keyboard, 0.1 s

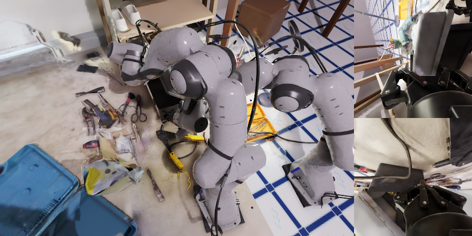R -64 990 737, -50 60 62, -78 0 -63, 0. L -60 824 895, 64 68 36, -62 73 -28, 89. Camera 1056, 0 81 58, 100 0 0

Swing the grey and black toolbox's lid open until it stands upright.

L> d13 r5 w5 k1 j3 x1
